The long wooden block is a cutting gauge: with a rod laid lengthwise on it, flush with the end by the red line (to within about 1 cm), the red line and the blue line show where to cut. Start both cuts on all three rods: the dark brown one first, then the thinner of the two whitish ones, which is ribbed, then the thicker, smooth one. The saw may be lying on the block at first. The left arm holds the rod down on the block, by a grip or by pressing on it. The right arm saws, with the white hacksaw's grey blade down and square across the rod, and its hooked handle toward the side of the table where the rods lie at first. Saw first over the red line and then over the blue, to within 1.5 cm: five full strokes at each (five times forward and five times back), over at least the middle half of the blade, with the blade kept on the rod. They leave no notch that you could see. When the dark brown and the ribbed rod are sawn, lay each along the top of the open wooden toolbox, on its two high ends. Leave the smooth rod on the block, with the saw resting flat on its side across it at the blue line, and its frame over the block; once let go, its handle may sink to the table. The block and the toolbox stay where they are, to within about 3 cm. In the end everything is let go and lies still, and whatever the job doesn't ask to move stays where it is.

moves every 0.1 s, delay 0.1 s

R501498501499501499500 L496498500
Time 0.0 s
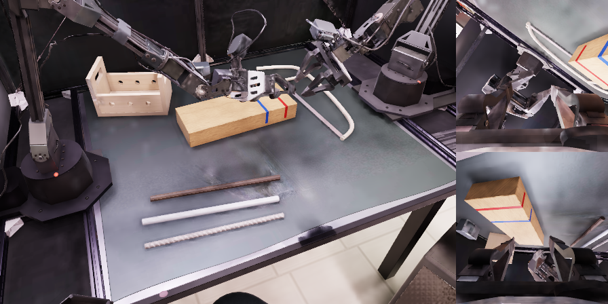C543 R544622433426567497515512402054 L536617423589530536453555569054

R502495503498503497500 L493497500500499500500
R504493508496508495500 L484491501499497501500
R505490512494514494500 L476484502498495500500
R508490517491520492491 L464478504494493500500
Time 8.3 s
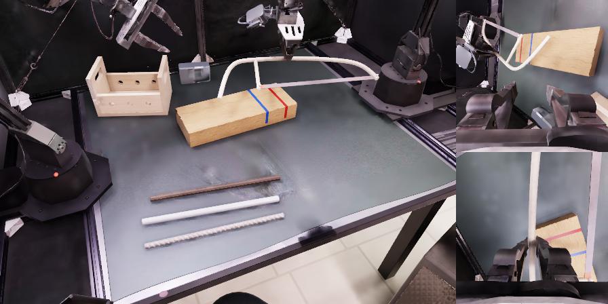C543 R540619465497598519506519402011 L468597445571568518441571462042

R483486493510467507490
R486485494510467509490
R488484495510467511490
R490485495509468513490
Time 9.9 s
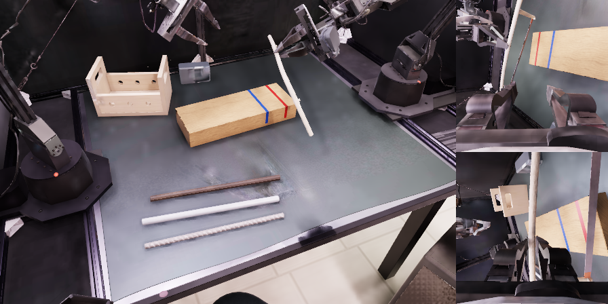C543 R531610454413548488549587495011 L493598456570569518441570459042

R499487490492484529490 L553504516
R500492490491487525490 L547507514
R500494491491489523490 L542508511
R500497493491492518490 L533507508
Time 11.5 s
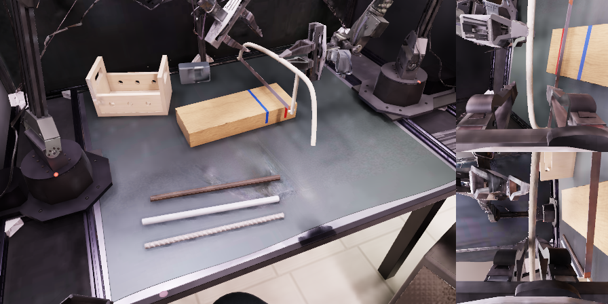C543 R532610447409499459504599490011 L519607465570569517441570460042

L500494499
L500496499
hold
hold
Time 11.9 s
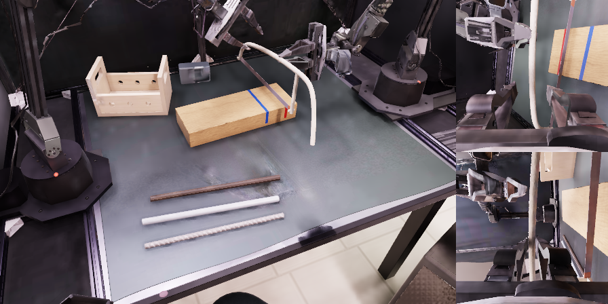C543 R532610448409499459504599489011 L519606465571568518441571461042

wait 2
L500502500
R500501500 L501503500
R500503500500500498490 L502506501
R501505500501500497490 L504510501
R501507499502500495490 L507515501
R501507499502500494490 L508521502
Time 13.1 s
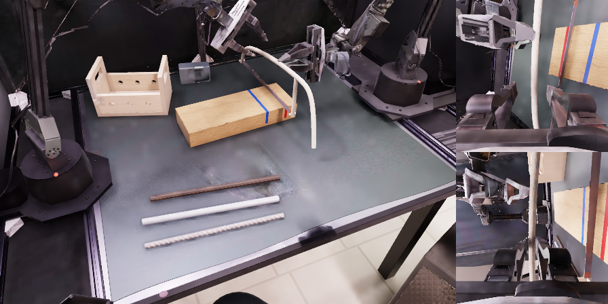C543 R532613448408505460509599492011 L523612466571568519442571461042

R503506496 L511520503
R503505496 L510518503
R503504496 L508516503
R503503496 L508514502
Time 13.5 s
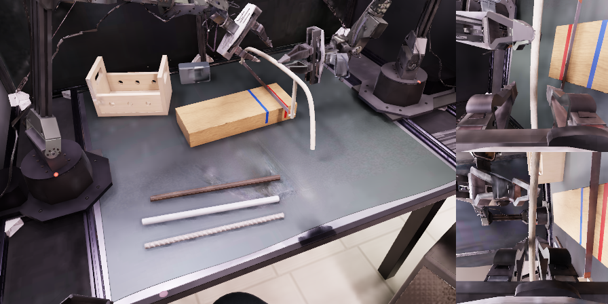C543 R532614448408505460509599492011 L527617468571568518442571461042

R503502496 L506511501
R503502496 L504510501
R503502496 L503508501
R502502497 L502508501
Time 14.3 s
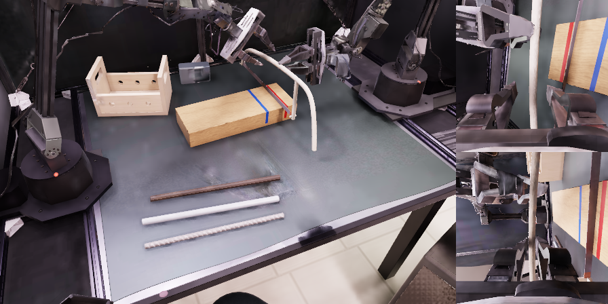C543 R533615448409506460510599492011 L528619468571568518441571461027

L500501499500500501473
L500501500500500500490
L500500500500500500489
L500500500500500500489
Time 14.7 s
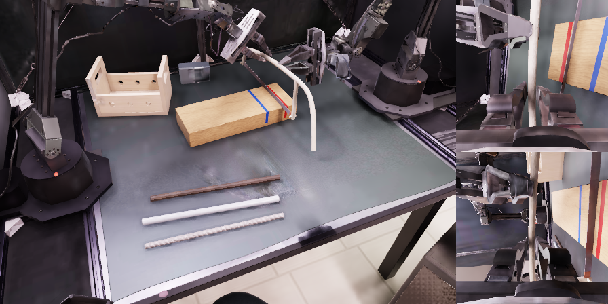C543 R533615448409506460510599492011 L528619468570569518441571461011

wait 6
R500500500500500500519
R500500500500500500519
R500500500500500500515
R500501503
R500501503
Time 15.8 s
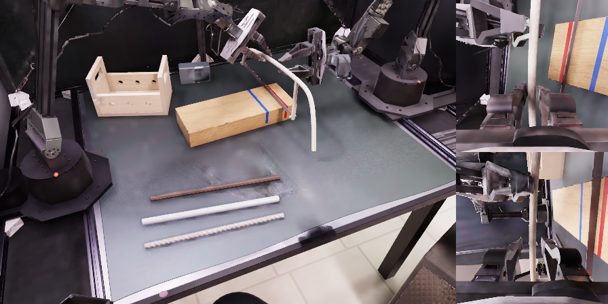C543 R533615447409505459510599492029 L528619468570569518441571461011

R499501503
R499501502
R502501504
R505501505
R513503503499501499500
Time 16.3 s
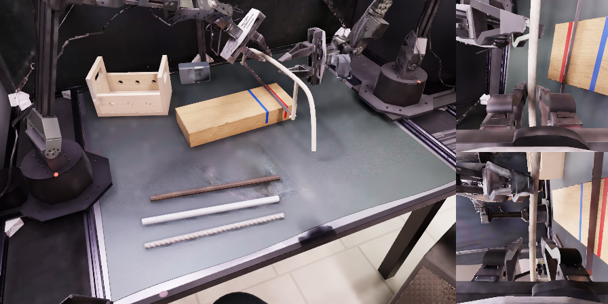C543 R533615448409505459509599492029 L528619468570569518441571461011

R520504502498501498500
R522507496488502493500
R522510491479504488500
R519513485472506483500
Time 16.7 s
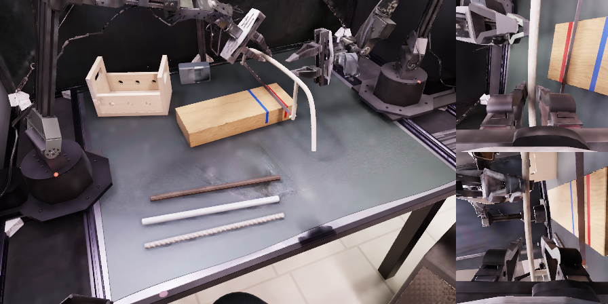C543 R539616448408507461515597482029 L528619468570569518441571461011

R516514482469507480500
R513515482467507479500
R511514483467507479500
R508513483467508479500
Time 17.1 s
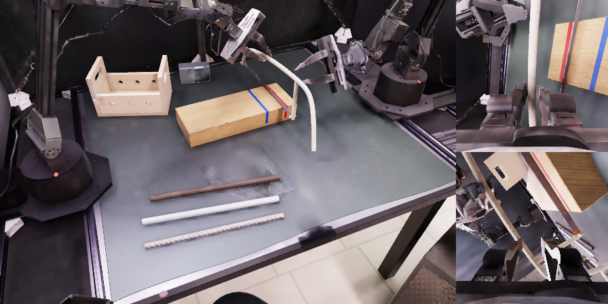C543 R544620442408514464533576444029 L528619468570569518441571461011

R508513482467508478500
R507513482468507479500
R506512482469507480500
R503510484472506482500
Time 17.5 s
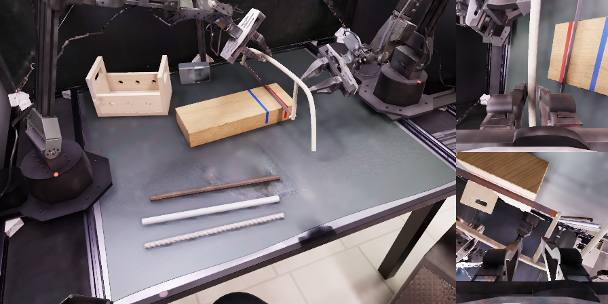C543 R547625436410524465542533415029 L528619468570569518441571461011

R500508483476505485500
R497506485482504489500
R497505485485502491500
R496505488492501495500
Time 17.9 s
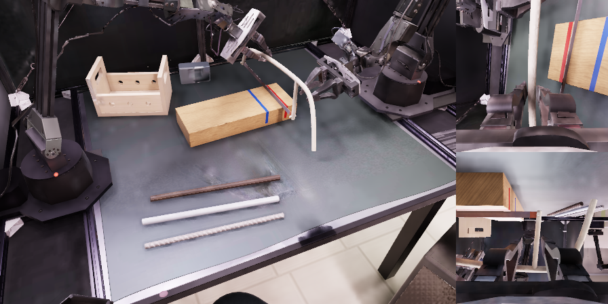C543 R547628431412530462538495408029 L528619468570569518441571461011

R494503491497500498500
R495502492
R497500496
R498499496
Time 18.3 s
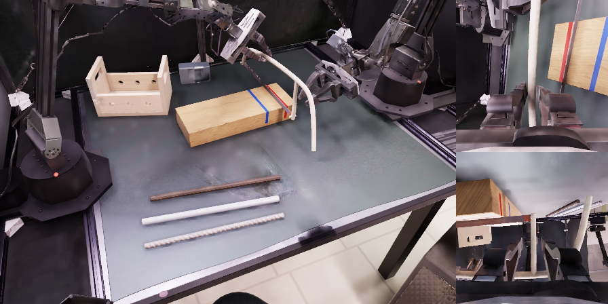C543 R546630430413531462537491407029 L528619468570569518441571461011

R498500496
R498499497
R498499497
R499500497
R499499498
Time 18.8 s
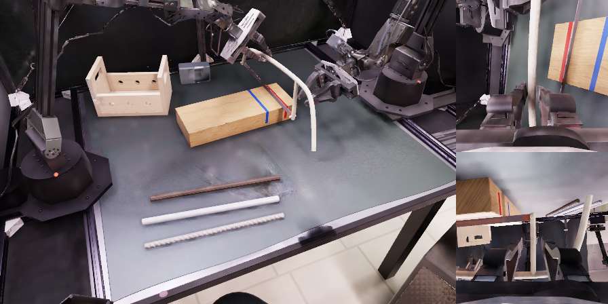C543 R546629429413531462537491408029 L528619468570569518441571461011

hold
hold
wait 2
R497501499
R495502498
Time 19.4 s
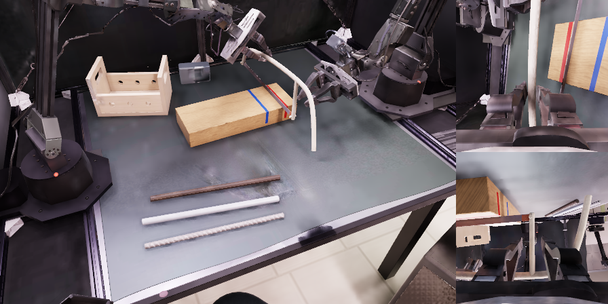C543 R546629429413531462538491408029 L528619468570569518441571461011

R489505495
R483507493
R480509491
R480510491
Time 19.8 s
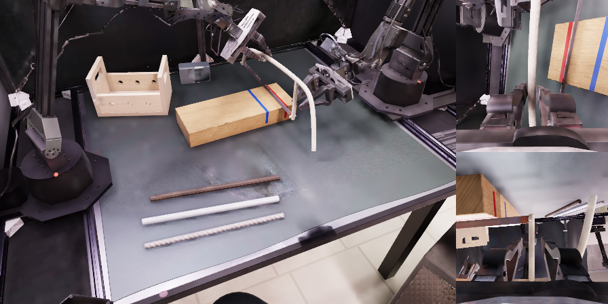C543 R541631427413531461538492408029 L528619468570569518441571461011

R484510493
R487509494
R492507496
R495505498
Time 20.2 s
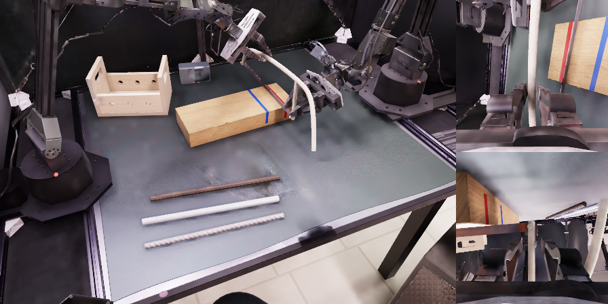C543 R536635424413531461538492408029 L528619468570569518441571461011

R498502499
hold
hold
hold
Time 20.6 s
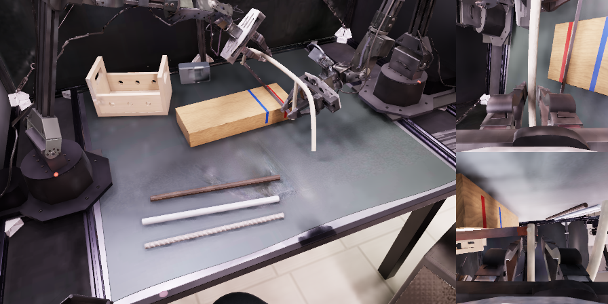C543 R535635423413531461538492408029 L528619468570569518441571461011

R500500501500500500470
R500500501500500500470
R500500501500500500484
hold
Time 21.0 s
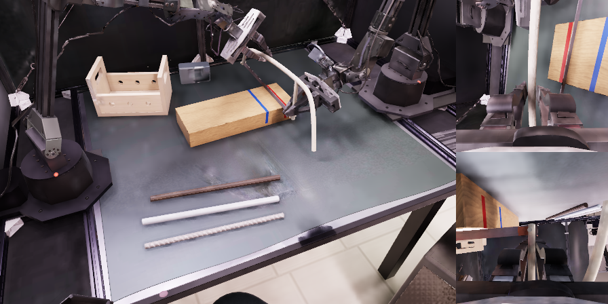C543 R535635423413531461538492408004 L528619468570569518441571461011

hold
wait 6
L499500501500500500524
L499500501500500500524
L500500500500500500519
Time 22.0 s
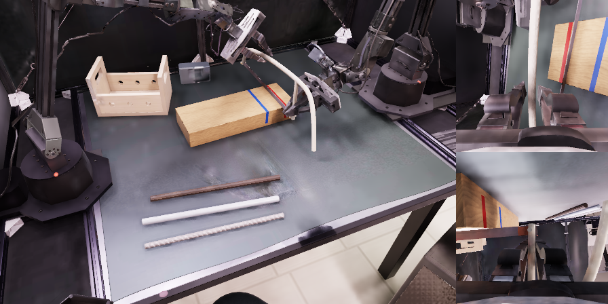C543 R535635423413531461538492408004 L528619468570569518441571461023

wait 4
L497497500
L493494499
L484485494
L475476490
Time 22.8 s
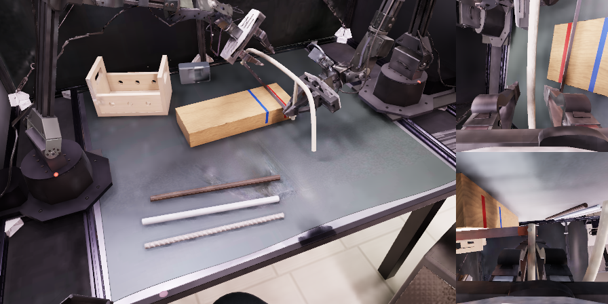C543 R535635423413531461538492408004 L528619467570569517440570461034

L465468480
L458466472
R500497500 L454469457502503502500
R500495500 L453472446503507503500
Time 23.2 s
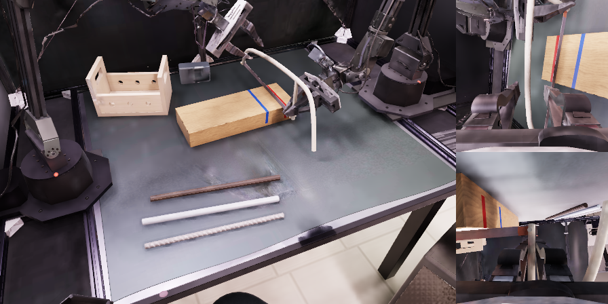C543 R535635423413531461538492408004 L515608457571569517440571463034

R501490502 L455483435507517507500
R502483504 L459492427511526511500
R506479509 L465502427513533514500
R510477515 L467508432514535515500
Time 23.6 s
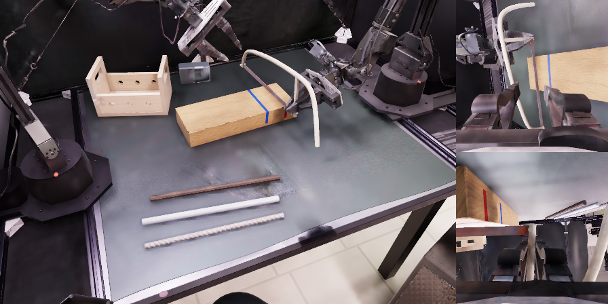C543 R536632424414532461538491408004 L503602436568573510428568485034

R515477521499500501496 L470513438514536516500
R518477526 L472517442514536516500
R520483528500499501496 L474521445514536516500
R520487529 L476524447515536517500
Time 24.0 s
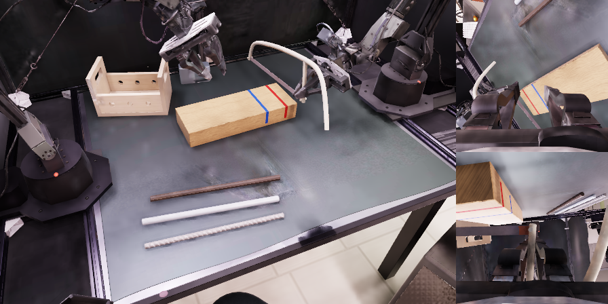C543 R542626432414532461538488408004 L494604414555583497421553532034

R519492525501498501496 L476527450515536517500
R517495523 L477528451515537517500
R513498517502498501496 L477532453515537517500
R510499514502498501496 L476535454516536517500
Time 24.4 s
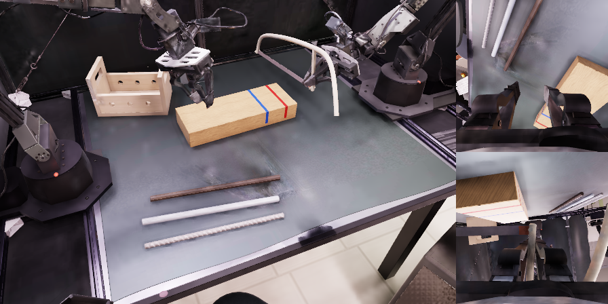C543 R550624442414532460538486408004 L486613394534594494442526577034

R506499508502498502496 L476542454515535516500
R502499505 L476548454515534515500
R500499502 L478552461511523512500
R498499501 L480552468507514508500
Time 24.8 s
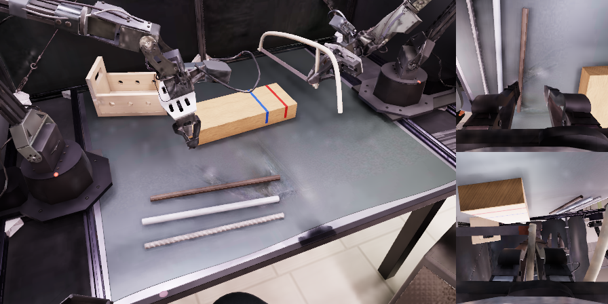C543 R552624444415532459539487409004 L480627377518598500476504597034

R497499502 L484547480503505505500
R497499502 L487542488502501504500
R497499502 L490532495501500503500
R497499502 L492524498
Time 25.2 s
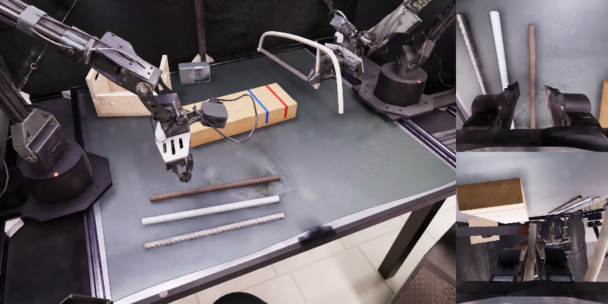C543 R552624444415532458540487409004 L477638371516599502480501598034

R497498502 L492516502501499503500
R498499502 L493511502501499503500
R498499501 L493508502501499503500
R498498500 L494507501500499503500
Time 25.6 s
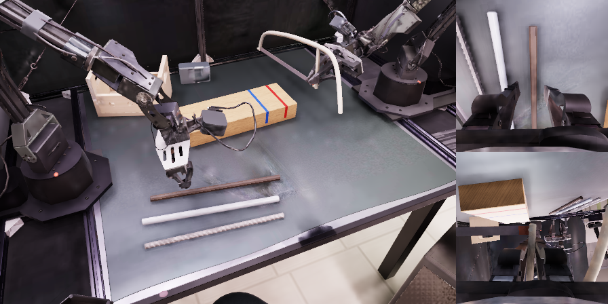C543 R552625444415532459540488409004 L477641371516599502481501598034

R498498500 L493508501500499503500
R498498500 L493508502501499503500
R499498500 L494506501
L497503501
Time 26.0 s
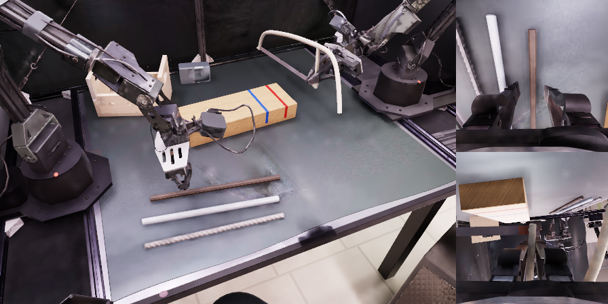C543 R552624445414532459539488409004 L476643371514599503480500598034

L499502500
hold
hold
hold
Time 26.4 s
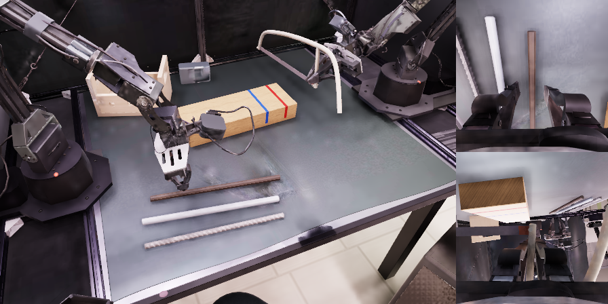C543 R552624445414531459539489409004 L476643371513599503480500598034

hold
L500502500
L500504500
L499509500
L499513500
L500516500
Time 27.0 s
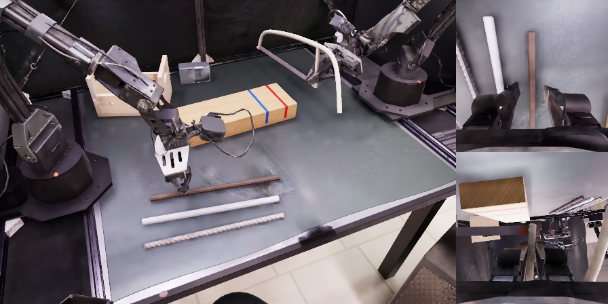C543 R552624445414531459539489409004 L475646371513599503480500598034

L500516500
L500514500
L499513500
L500510501
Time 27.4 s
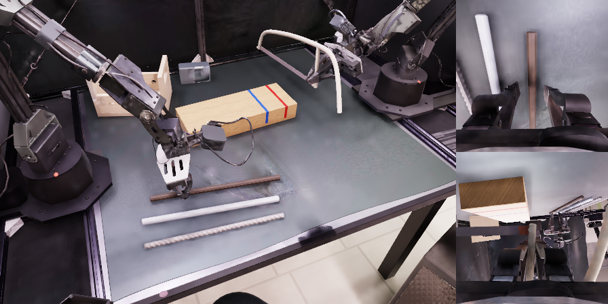C543 R552624445414531459539489409004 L476651371513599503480500598034

L500508500
L500506500
L499504501
hold
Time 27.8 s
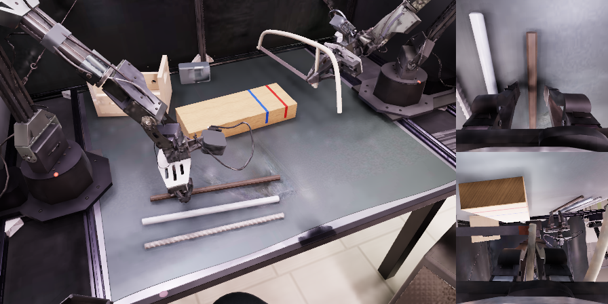C543 R552624445414531459539489409004 L476653371513599503480500598034

hold
hold
hold
L500500500500500500466
L500500500500500500466
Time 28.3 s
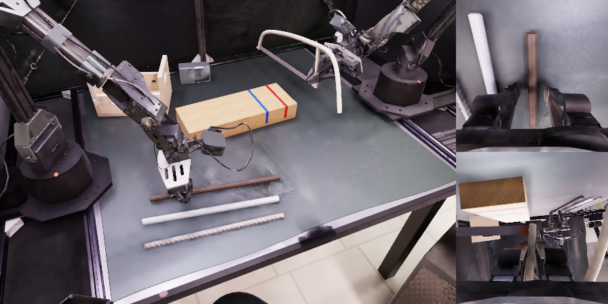C543 R552624445414531459539489409004 L476654371513599503480500598027

L500500501500500500480
L500500500500500500488
L500500500500500500488
L500500500500500500488
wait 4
L500495500
L500490500
L501477502
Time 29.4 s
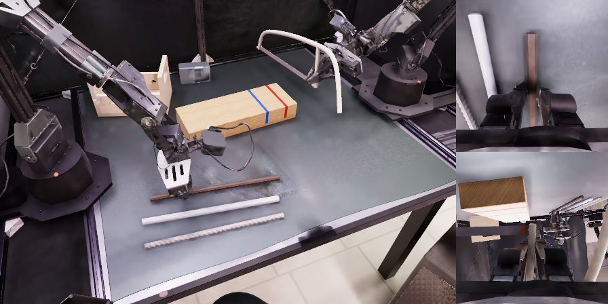C543 R552624445414531459539489409004 L475653371512599503480499598012

L504465504
L511452516
L515444528499498497490
L519448548499495497490
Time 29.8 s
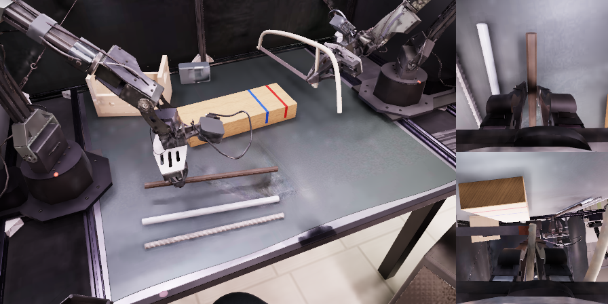C543 R552624445414531459539489409004 L474641375510599503481499598012

L521454562499492497490
L523465572500490497490
L524473576500489497490
L526484577500489497490
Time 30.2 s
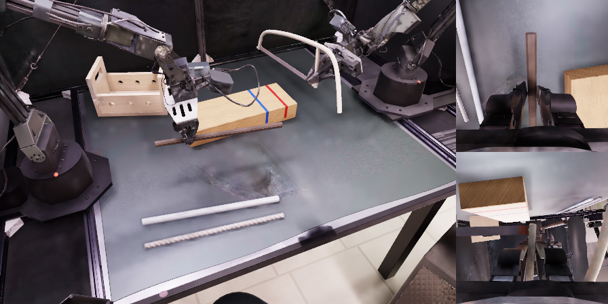C543 R552624445414531459539489409004 L479631395510599503474500596012

L527490577500490497490
L526498573500491497490
L525502567501493497490
L523509552501496497490
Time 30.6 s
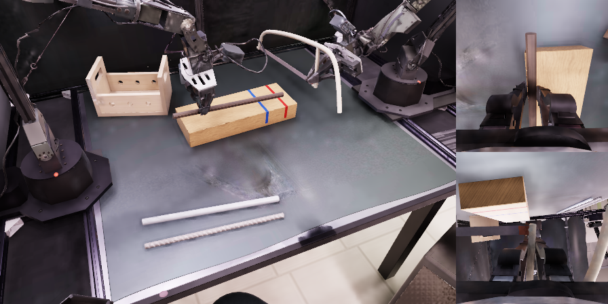C543 R552624445414531459539489409004 L486632424509600504462500593012

L521513541502498497490
L517512524502499496490
L514510514502500496490
L511505508502500496490
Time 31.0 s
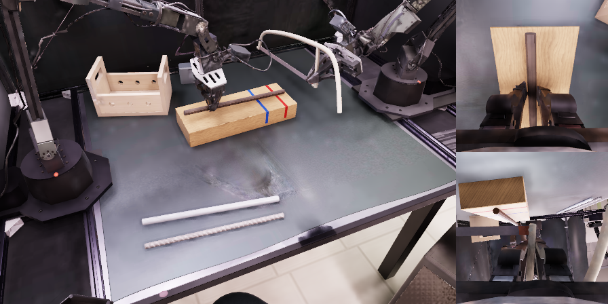C543 R552624445414531459539489409004 L490639433510599504461500592012

L507504506501500497490
L505502505
L503503503
L503502503
